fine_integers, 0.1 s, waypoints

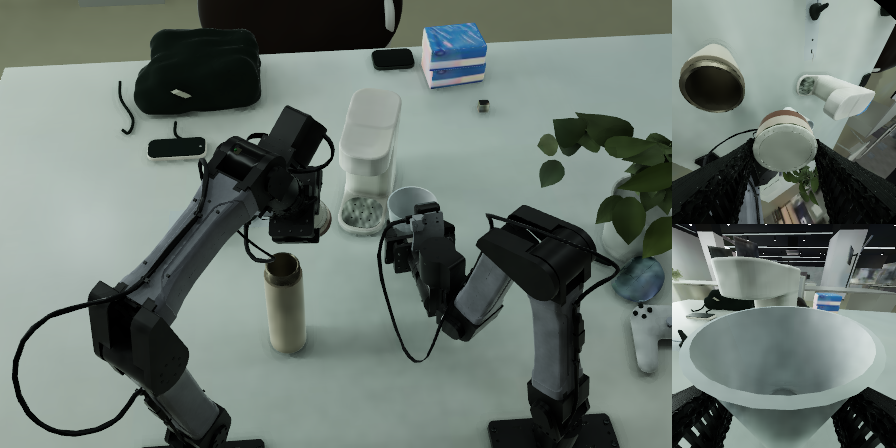R 383 -100 111, 99 10 -10, 11 -99 2, 79. L 260 87 282, 44 -30 -85, 87 -11 48, 64. Camera -509 113 1123, 66 -6 -75, -8 -100 0
38296,-9951,11061,-22876,-1451,-20688,7868,25961,8671,28153,20083,16554,2081,6427

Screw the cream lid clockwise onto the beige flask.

37752,-7386,9856,-23044,-1383,-20373,7214,20790,12751,30679,20404,16347,1656,5713
